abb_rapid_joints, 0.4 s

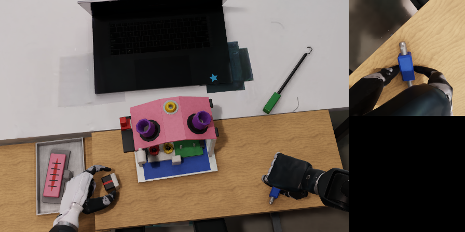R joints -59 -63 95 -5 -36 -7 -2, 362 -252 10, -7 1 -100, 59 81 -3, 19, tips 10 93 161, 10 138 177, -5 100 117, -19 108 113, -38 117 111. L joints -2 -4 16 -27 48 15 -49, 379 153 40, 27 -77 -58, 96 23 14, 48, tips 10 97 159, 11 165 162, 26 112 111, 34 109 111, 57 108 108. Camera 117 6 1117, 37 -1 -93, -3 -100 0
T_ROB_R: MoveAbsJ [-59.1,-63.2,94.7,-5.3,-35.6,-6.8,-1.6], vmax, fine, tool0;
T_ROB_R: g_MoveTo 19.3;
T_ROB_R: Set_thumb [10.2,93.5,161.3];
T_ROB_R: Set_index [10.0,138.4,176.6];
T_ROB_R: Set_middle [-4.9,100.5,117.3];
T_ROB_R: Set_ring [-19.4,108.3,113.0];
T_ROB_R: Set_little [-38.3,117.3,110.6];
T_ROB_L: MoveAbsJ [-2.5,-3.7,15.6,-27.1,47.9,14.9,-49.3], vmax, fine, tool0;
T_ROB_L: g_MoveTo 47.5;
T_ROB_L: Set_thumb [9.8,97.0,159.0];
T_ROB_L: Set_index [10.8,165.0,162.0];
T_ROB_L: Set_middle [25.8,112.2,110.9];
T_ROB_L: Set_ring [34.2,108.8,110.7];
T_ROB_L: Set_little [57.4,107.8,107.6];

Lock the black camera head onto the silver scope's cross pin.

T_ROB_R: MoveAbsJ [-58.9,-63.1,94.8,-5.3,-35.6,-6.6,-1.5], vmax, fine, tool0;
T_ROB_R: g_MoveTo 0.0;
T_ROB_R: Set_thumb [10.2,93.4,161.4];
T_ROB_R: Set_index [10.0,138.2,176.5];
T_ROB_L: MoveAbsJ [-1.6,-3.7,16.1,-24.5,47.0,12.5,-47.3], vmax, fine, tool0;
T_ROB_L: g_MoveTo 52.7;
T_ROB_L: Set_thumb [9.8,97.4,159.0];
T_ROB_L: Set_index [10.8,164.6,162.0];
